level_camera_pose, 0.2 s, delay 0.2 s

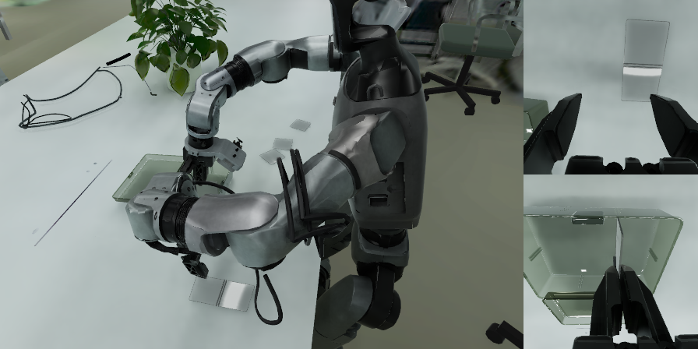R -133 491 553, -13 99 3, -22 0 -98, 1. L -90 490 358, 19 98 10, -20 14 -97, 66. Camera 563, 0 65 76, 100 0 0
R467623388487599503478500402001 L477623339519598510480514403066

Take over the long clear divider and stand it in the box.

R467624388487599503478500403000 L477623339519598510480514403068
